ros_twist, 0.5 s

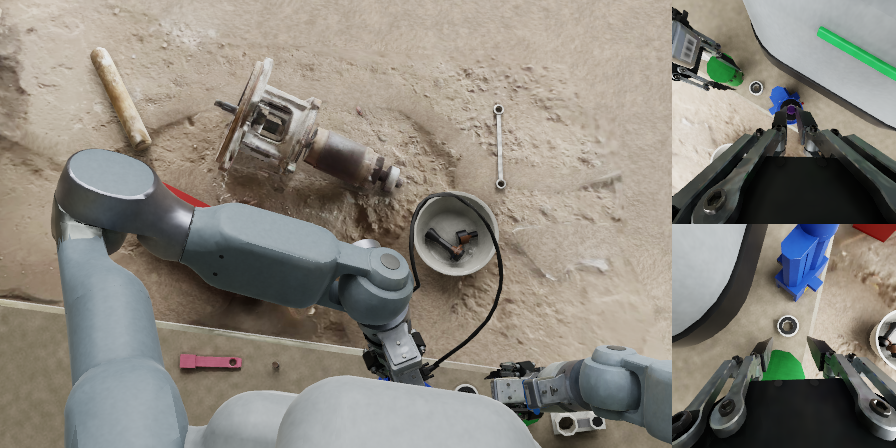R 129 -224 181, -11 40 -91, 97 26 0, 51. L 130 -58 300, -35 -24 -91, -51 86 -3, 12. Camera 100 44 1551, 21 3 -98, 14 -99 0

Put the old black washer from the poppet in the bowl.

right_twist: {linear: {x: 0.171, y: 0.103, z: 0.143}, angular: {x: 0.52, y: -0.09, z: -0.13}}
right_gripper: {position: 0.026}
left_twist: {linear: {x: 0.018, y: 0.060, z: 0.157}, angular: {x: -0.36, y: 0.54, z: 0.48}}
left_gripper: {position: 0.000}
